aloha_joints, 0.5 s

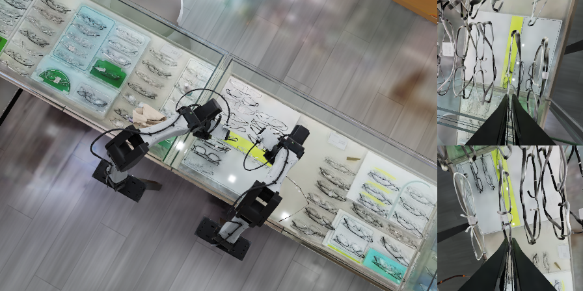R joints -7 119 85 -57 -15 -82, 382 -232 37, 1 25 -97, 97 -25 -5, 8. L joints -28 112 73 -35 11 51, 350 9 39, 16 -30 -94, -98 -18 -11, 8. Camera 133 -139 1522, 11 6 -99, 48 -88 0
[-0.482, 1.949, 1.267, -0.605, 0.189, 0.889, 0.08, -0.116, 2.072, 1.477, -0.990, -0.255, -1.425, 0.08]

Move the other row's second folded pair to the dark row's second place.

[-0.482, 1.949, 1.267, -0.596, 0.177, 0.880, 0.04, -0.112, 2.071, 1.471, -0.986, -0.265, -1.431, 0.02]
